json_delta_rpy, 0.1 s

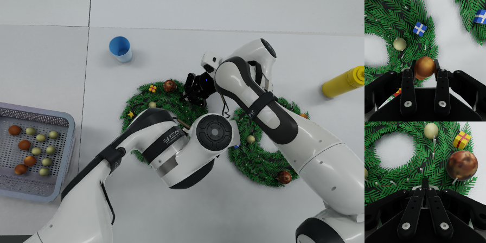R 646 -7 31, -26 67 -70, 94 35 -1, 0. L 481 -60 98, 0 1 -100, -55 -83 -1, 34. Camera 435 1 867, 15 -1 -99, 2 -100 1

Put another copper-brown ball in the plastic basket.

{"left": {"position": {"x": -0.7, "y": 10.3, "z": 12.0}, "grip": 0.38}}
